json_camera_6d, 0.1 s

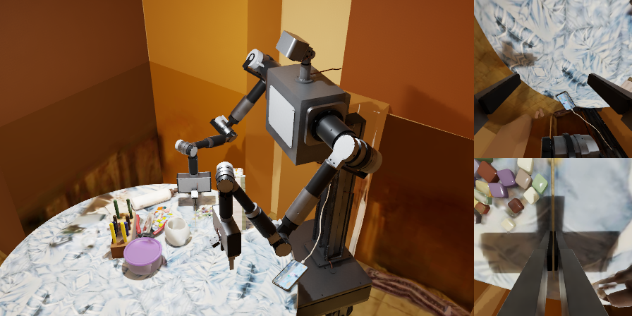R -195 211 2125, -1 82 57, -100 4 -7, 1. L -32 320 1473, 1 84 55, -33 -52 79, 82. Camera 1386, 0 -83 -56
{"right": {"position": [-0.195, 0.211, 2.125], "rotation": [0.081, 0.564, -0.822, -0.997, 0.038, -0.072], "gripper": 0.001}, "left": {"position": [-0.032, 0.320, 1.473], "rotation": [-0.943, 0.187, -0.276, -0.333, -0.516, 0.789], "gripper": 0.082}}

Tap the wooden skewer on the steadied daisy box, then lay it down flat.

{"right": {"position": [-0.195, 0.203, 2.121], "rotation": [0.081, 0.566, -0.820, -0.997, 0.039, -0.072], "gripper": 0.000}, "left": {"position": [-0.038, 0.309, 1.486], "rotation": [-0.949, 0.184, -0.258, -0.317, -0.543, 0.778], "gripper": 0.075}}
